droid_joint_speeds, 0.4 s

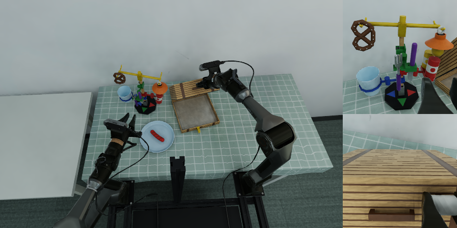R joints 24 97 -86 -10 47 11, 427 -142 244, 63 13 -76, 19 -98 0, 22. L joints -17 43 -18 3 -10 -2, 258 210 256, 94 -32 -15, -33 -94 -5, 23. Camera -155 49 981, 50 -1 -87, -7 -100 -2

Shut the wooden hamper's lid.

[0.06, -0.25, 0.48, -0.01, -0.08, 0.09, 1.00, 0.00, 0.00, 0.00, 0.00, 0.00, 0.00, 0.76]
